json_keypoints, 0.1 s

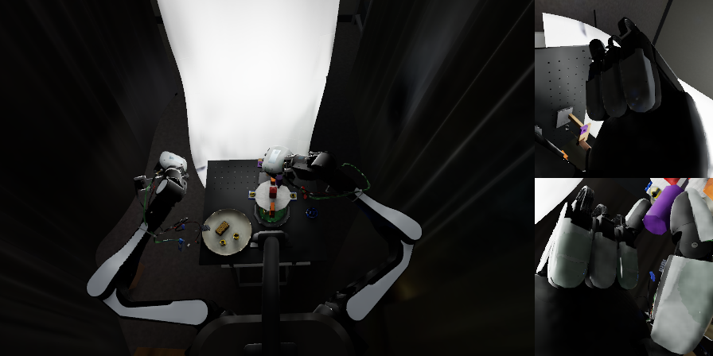R 443 -42 261, -24 20 -95, -67 -75 1, 22, tips 41 94 67, 43 50 76, 23 76 1, 39 72 -12, 53 71 -25. L 468 363 215, 0 0 -100, 100 1 0, 94, tips 28 -133 77, 31 -13 89, 15 -76 10, 31 -76 -4, 44 -76 -15. Camera -127 35 1157, 54 -3 -84, -4 -100 1
{"right": {"points": [471.7, -65.7, 375.2, 456.6, -26.2, 260.9, 428.8, -57.3, 261.5], "thumb": [40.6, 93.9, 67.2], "index": [43.3, 50.0, 75.6], "middle": [23.1, 75.8, 0.5], "ring": [38.7, 72.2, -11.8], "little": [53.3, 71.1, -24.9]}, "left": {"points": [467.8, 362.4, 335.4, 524.9, 363.5, 215.5, 410.9, 361.8, 215.4], "thumb": [27.7, -133.2, 77.1], "index": [31.3, -12.9, 88.7], "middle": [14.8, -76.5, 9.9], "ring": [30.5, -76.3, -3.7], "little": [43.9, -76.4, -14.7]}}

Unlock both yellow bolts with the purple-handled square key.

{"right": {"points": [461.8, -36.8, 386.1, 449.8, -4.6, 270.7, 433.9, -16.7, 270.7], "thumb": [40.7, 94.0, 67.1], "index": [43.3, 49.8, 75.7]}, "left": {"points": [467.6, 362.5, 335.3, 524.8, 363.5, 215.4, 410.8, 362.1, 215.3]}}
